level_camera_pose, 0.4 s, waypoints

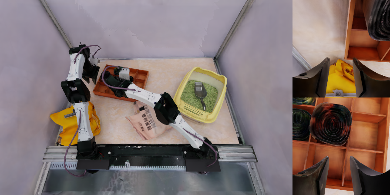R -159 783 534, 8 59 80, 99 0 -10, 39. L -411 777 583, -3 100 7, 98 4 -19, 40. Camera 874, -3 87 50, 100 4 0
R460696383508559580599500490039 L397694396497600507598504481040

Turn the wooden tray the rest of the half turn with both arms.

R464694384519554582597499478039 L400695396502600506597499477039
